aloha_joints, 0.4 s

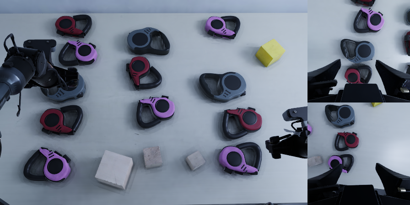R joints -28 66 -32 17 47 -49, 203 -365 129, 33 7 -94, 13 -99 -2, 98. L joints -5 105 -68 4 43 -9, 390 281 113, 28 5 -96, 6 -100 -3, 99. Camera 1 5 851, 40 -2 -92, 0 -100 2
[-0.089, 1.831, -1.179, 0.065, 0.750, -0.162, 0.99, -0.497, 1.159, -0.564, 0.305, 0.826, -0.857, 0.99]

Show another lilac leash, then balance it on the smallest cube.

[-0.138, 2.203, -1.768, 0.024, 0.976, -0.149, 1.00, -0.497, 1.159, -0.564, 0.305, 0.826, -0.857, 1.00]
